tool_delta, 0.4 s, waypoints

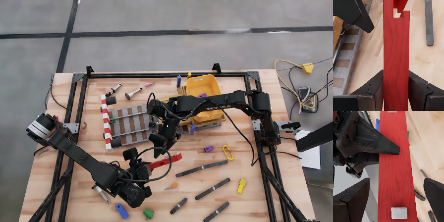R -37 861 220, -35 55 -76, 40 82 41, 57. L -81 900 178, 57 69 45, 34 30 -89, 20. Camera 1017, -1 90 43, 100 1 0

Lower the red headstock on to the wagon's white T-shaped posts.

R496481463500500501501 L500500500500500500480
